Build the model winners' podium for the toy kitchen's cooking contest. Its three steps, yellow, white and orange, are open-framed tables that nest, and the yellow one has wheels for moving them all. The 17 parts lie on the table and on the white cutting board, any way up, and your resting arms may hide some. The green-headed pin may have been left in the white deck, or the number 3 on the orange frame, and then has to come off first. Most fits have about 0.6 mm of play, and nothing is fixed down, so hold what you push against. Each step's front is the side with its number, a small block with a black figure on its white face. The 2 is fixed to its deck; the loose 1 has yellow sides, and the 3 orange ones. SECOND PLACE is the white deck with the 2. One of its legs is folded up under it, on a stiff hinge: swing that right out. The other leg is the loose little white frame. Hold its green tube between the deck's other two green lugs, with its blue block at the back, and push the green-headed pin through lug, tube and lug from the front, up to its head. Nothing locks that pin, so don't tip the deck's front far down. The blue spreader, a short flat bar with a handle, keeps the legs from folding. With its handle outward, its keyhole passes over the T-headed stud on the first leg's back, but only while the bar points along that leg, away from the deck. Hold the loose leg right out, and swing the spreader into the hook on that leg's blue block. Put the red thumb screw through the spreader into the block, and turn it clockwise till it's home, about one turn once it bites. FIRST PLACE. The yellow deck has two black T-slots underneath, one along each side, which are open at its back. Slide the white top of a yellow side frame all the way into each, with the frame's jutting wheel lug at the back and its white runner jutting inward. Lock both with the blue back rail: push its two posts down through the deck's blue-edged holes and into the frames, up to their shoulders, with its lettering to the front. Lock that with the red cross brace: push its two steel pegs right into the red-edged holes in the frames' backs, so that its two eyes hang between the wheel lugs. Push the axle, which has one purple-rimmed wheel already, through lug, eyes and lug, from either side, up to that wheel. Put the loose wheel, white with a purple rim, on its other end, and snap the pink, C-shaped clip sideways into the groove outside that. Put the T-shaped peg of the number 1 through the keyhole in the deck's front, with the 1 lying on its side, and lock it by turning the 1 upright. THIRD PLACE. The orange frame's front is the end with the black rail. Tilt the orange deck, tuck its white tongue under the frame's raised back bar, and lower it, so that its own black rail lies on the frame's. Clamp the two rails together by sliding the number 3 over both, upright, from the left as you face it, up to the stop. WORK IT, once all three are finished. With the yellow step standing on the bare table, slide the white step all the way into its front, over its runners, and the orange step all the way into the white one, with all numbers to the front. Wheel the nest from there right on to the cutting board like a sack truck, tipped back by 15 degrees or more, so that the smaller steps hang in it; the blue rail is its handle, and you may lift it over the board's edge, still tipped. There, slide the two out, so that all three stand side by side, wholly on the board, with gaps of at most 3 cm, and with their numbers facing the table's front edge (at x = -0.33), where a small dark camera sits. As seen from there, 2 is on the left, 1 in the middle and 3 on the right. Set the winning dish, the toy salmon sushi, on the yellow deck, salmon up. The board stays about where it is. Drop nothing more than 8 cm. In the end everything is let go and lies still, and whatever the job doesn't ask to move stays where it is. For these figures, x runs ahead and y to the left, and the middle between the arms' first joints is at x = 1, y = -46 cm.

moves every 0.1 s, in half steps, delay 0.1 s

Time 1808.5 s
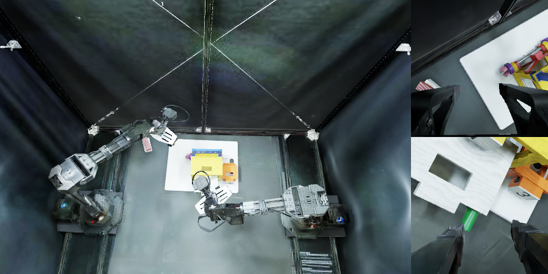C565 R513775319504585553582467546034 L462770379525594521416510553058

R508502491454436493500 L389558516500426513500
R498520490461432504500 L403564512504434511500
R492534494463432514500 L417568510504440511500
R487540500471432523500 L438568506505450509500
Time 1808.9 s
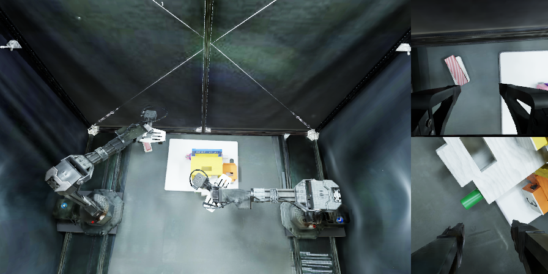C565 R515774317490597524548484586034 L441783382504596528400503503058

R482538509478434531500 L451570507505456507500
R477532515485444534500 L462570503505464507500
R478528518491454534500 L466564501505468504500
R481534513494472526500 L476548498502478504500
